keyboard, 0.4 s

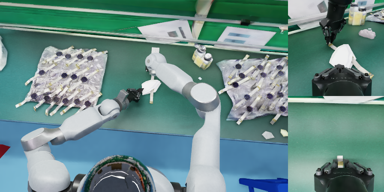R 74 1234 648, 2 94 34, 100 0 -7, 17. L 13 1227 525, 56 55 62, 74 0 -67, 0. Camera 1246, 1 93 37, 100 -1 0

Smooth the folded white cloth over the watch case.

R> a1 w2 x17 L> a1 r1 w1
